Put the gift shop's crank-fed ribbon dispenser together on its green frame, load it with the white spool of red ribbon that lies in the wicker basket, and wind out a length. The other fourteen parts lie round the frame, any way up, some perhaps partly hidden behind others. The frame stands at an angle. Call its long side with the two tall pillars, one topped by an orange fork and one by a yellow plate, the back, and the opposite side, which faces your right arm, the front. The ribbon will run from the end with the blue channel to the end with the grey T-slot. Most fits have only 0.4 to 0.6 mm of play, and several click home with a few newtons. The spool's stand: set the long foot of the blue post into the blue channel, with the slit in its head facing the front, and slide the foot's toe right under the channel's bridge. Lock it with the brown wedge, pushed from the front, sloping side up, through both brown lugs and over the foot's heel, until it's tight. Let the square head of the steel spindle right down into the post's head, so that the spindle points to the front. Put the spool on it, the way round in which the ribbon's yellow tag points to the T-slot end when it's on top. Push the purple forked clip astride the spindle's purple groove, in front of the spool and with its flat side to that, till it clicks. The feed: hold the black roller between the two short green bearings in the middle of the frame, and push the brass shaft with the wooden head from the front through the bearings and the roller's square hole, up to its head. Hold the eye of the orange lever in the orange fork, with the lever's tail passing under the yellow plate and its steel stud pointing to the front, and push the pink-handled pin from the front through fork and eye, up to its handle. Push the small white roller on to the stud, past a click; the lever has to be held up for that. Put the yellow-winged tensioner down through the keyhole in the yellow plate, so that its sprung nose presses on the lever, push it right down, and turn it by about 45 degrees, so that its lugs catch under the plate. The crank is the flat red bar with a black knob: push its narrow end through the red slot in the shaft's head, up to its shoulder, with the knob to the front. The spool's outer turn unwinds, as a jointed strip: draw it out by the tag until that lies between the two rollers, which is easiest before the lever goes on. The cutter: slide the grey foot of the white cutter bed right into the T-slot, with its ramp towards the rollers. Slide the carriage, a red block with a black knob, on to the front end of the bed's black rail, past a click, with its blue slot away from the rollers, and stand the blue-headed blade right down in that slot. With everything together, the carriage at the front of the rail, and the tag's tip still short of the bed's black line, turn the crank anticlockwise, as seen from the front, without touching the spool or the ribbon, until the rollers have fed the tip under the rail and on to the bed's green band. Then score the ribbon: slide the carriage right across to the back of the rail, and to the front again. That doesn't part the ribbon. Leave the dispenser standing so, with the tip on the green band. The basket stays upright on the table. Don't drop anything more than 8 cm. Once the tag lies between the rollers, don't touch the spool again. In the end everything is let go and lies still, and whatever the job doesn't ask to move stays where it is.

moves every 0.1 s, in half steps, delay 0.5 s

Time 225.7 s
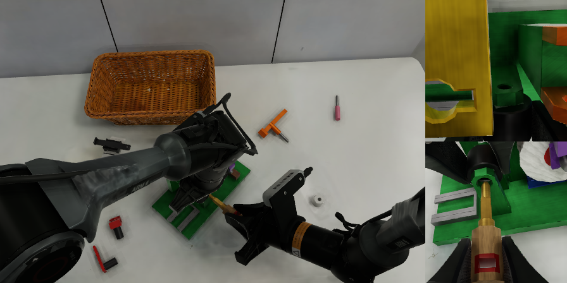C559 R511656304426548547563525574020 L494657317485598512565501576031

R498500502
R496500502
R494498506
R493500507500502500490
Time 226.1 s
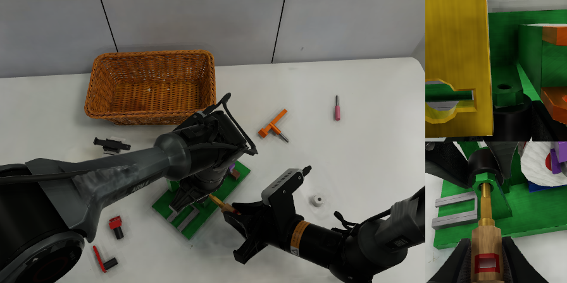C559 R510656305425547547562525574020 L494657317485598512565501576031

R493500509
R493500509
R495498508
R498498506
R500498506
R500496506
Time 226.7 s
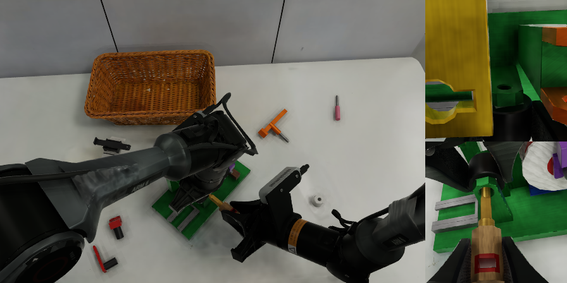C559 R509656305425548547562525574020 L494657317485598512565501576031

R500496504
R500496504
R500496502
R500498502
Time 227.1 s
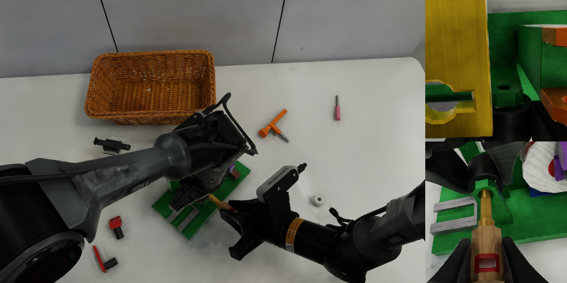C559 R508656306426548547563525574020 L494657317485598512565500576031

hold
R500496502
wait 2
R496498504
R491500507
R487500509
R485500511
R485500509502500502490
R483498509
R488498505
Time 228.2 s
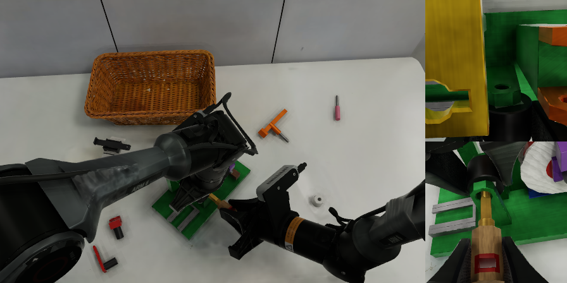C559 R508656306426548547563525574020 L494656317486598512565500576031

R492498503
R494498502
R496500500
R496498500
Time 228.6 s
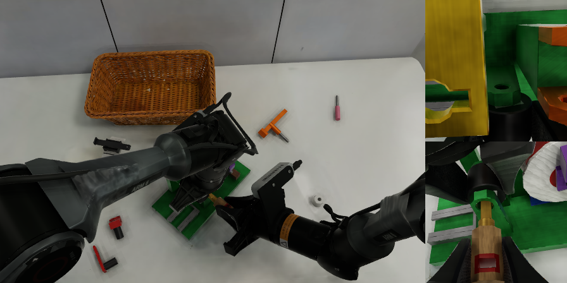C559 R506656308426548547563525574020 L494656317486598512565500576031

R496498500
R496498500
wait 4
L500500500502500500514
L500500500502500500509
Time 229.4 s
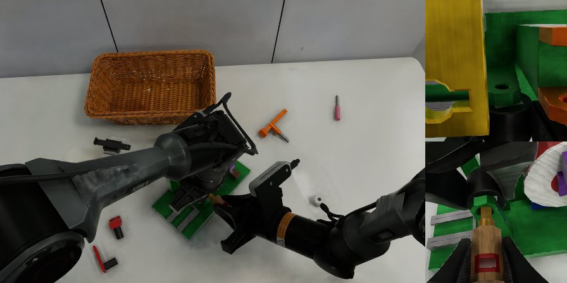C559 R505656309426547548563525573020 L494656317486598512565500576031

L500500500500500500507
hold
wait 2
L502484498
L504466496
